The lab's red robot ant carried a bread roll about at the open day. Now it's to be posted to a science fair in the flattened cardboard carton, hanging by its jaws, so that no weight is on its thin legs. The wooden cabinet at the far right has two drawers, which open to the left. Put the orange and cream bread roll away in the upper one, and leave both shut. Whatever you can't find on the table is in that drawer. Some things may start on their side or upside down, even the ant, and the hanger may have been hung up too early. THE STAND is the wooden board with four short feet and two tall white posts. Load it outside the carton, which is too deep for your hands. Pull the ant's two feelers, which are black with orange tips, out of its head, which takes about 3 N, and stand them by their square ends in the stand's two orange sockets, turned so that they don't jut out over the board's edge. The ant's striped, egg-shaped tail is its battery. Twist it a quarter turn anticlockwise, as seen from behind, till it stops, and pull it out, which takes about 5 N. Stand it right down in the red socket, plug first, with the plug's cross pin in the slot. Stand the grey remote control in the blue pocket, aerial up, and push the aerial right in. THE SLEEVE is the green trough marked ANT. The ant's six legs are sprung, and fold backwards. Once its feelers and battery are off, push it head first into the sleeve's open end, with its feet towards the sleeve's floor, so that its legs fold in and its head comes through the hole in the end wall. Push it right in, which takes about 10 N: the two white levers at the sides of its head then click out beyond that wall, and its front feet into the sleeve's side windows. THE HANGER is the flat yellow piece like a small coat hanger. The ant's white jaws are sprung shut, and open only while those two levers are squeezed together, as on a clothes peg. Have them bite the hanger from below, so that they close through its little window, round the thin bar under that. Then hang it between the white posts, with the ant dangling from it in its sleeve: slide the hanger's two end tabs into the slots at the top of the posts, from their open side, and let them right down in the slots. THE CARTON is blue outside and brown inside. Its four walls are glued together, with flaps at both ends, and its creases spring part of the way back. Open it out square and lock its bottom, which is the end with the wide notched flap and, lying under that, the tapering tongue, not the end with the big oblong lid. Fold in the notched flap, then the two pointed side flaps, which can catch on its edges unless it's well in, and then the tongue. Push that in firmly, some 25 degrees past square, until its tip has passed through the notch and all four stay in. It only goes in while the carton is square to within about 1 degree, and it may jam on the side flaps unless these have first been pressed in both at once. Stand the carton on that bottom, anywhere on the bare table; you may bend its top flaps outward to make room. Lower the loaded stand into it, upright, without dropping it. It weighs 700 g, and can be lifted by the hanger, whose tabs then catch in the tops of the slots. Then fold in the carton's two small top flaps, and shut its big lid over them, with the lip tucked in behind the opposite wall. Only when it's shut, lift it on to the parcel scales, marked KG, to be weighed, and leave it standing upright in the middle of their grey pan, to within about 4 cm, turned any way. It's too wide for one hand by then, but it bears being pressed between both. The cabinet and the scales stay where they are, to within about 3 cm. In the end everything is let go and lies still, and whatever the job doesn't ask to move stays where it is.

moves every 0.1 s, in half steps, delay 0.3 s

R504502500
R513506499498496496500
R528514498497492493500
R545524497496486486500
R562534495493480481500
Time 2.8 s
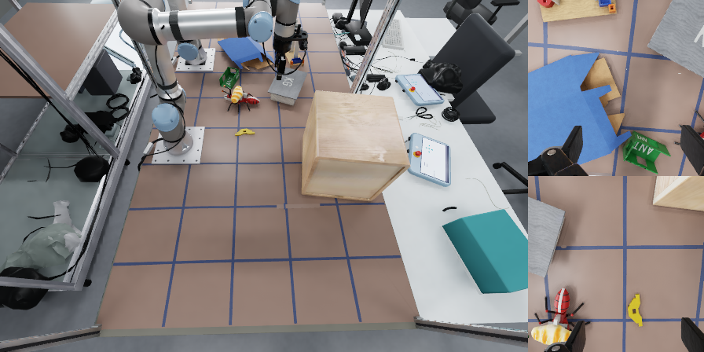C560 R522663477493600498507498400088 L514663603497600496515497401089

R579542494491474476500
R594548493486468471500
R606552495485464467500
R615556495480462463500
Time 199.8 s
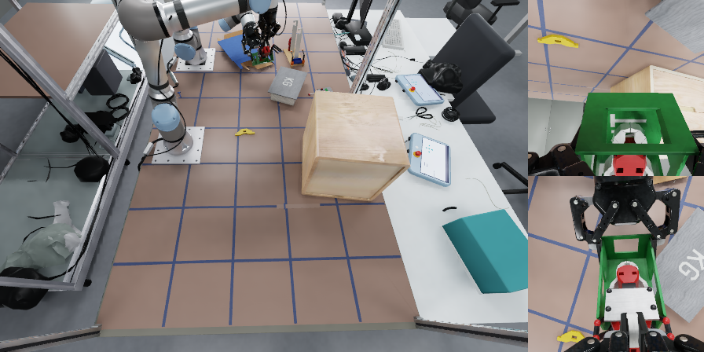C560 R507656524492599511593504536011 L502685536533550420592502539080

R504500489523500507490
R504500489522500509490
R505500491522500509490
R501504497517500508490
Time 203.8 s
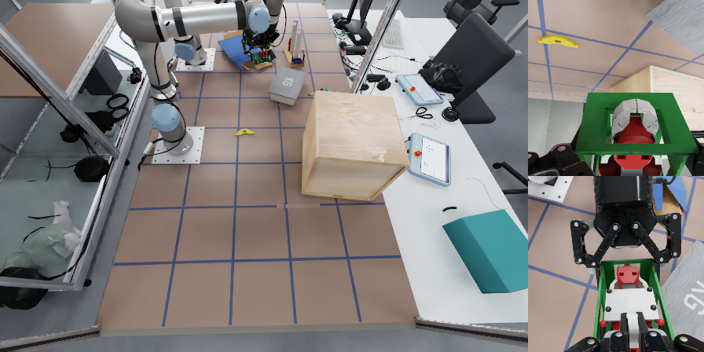C560 R505664529484593533593503536011 L502685536533550420592502539080

R492514517
R492514517
R492516517
R494516516
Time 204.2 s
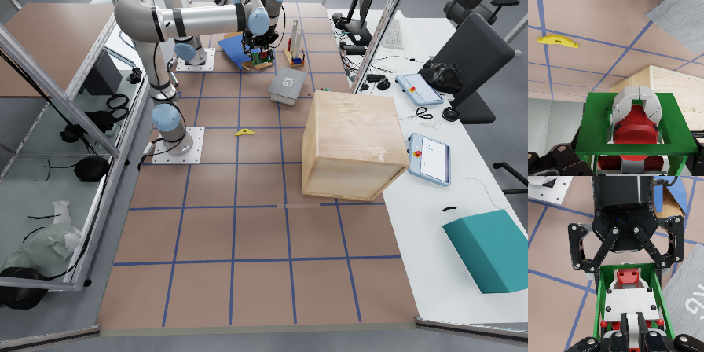C560 R504666531484593534593503536011 L502685536533550420592502539080

R495512513
R495512513
R494512511
R494512511
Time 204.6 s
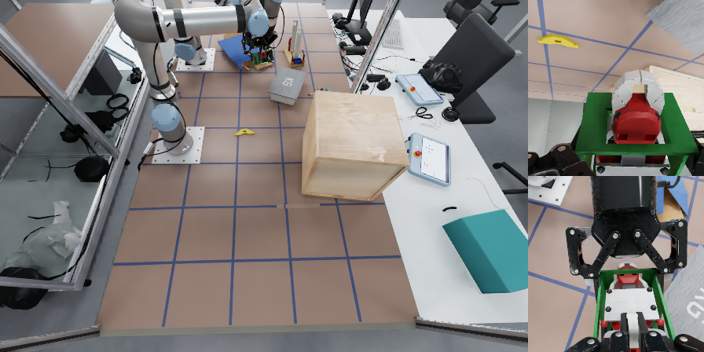C560 R503668533485593534593503536011 L502685536533550420592502539080

R495508509
R495508509
R497508508
R497508508
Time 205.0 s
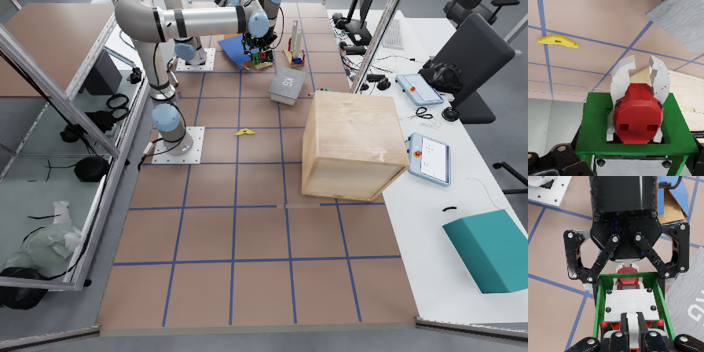C560 R503669535485593534593502536011 L502685536533550420592502539080

R497508508
R497508508
R497508508
R498506505
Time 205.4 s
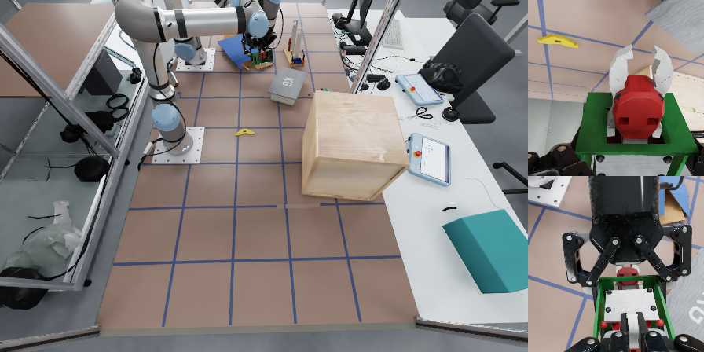C560 R502670536485593534593503536011 L502685536533550420592502539080

R498506505
R498508505
R498508505
R498508505
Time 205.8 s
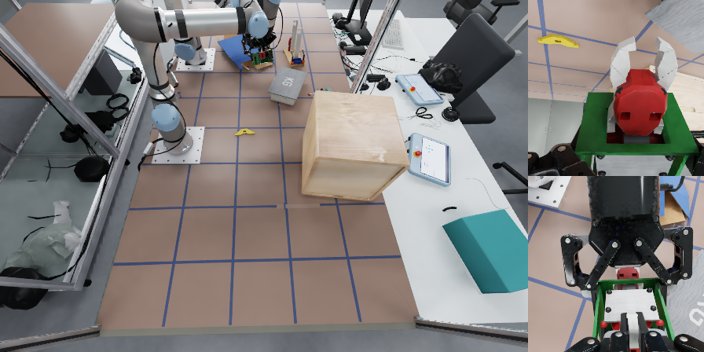C560 R502670537485593534593502536011 L502685536533550420592502539080

R495508504
R497506504
R497506504
R498506505
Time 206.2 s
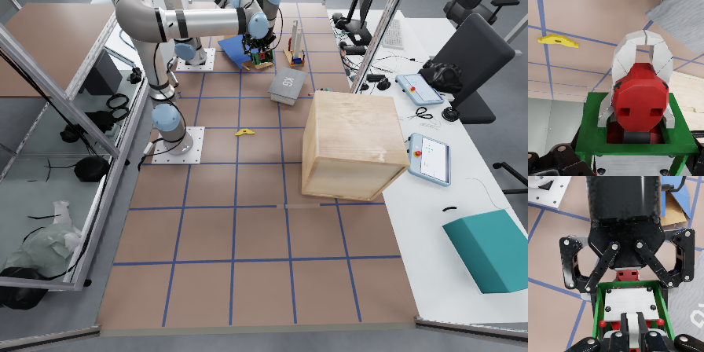C560 R501671537484593534593503536011 L502685536533550420592502539080

R498506505
R499504503
R499504503
R498504501
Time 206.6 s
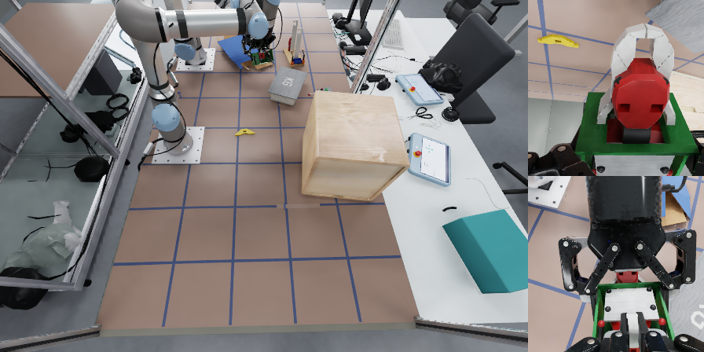C560 R501672538485593534593502536011 L502685536533550420592502539080

R498504501
R498504501
R498504501
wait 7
R498502501500500500521
R498502501500500500521
R498502501500500500521
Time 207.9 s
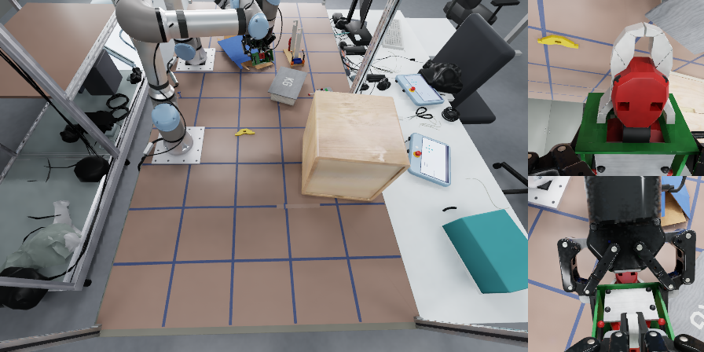C560 R501672538485593534593502536011 L502685536533550420592502539080

R498502501500500500521
R500500500500500500513
hold
hold
